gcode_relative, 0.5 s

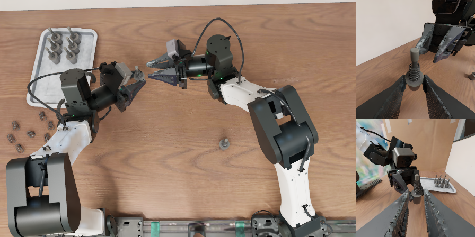R 408 113 187, -9 100 0, 100 9 1, 31. L 400 157 154, 61 -73 -30, -77 -64 -1, 26. Camera 24 24 895, 33 3 -94, -1 -100 -3

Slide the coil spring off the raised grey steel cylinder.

T1 G91 G1 X-2.5 Y30.7 Z0.1 A0.0 B-0.1 C0.1 S30.9
T2 G91 G1 X0.0 Y0.0 Z0.0 A0.0 B0.0 C0.0 S15.4
